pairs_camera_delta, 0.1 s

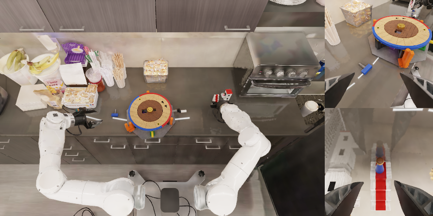R 389 -47 1423, -6 -33 94, -100 8 -4, 49. L -388 49 1210, 63 -10 77, 61 68 -41, 77. Camera 1234, -1 -51 -86

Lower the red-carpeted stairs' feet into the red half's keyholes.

R: position x=-3 y=-5 z=+7 rotation rx=+0.1 ry=-0.2 rz=+0.0 grip=+1 | L: position x=+0 y=+0 z=+0 grip=+1
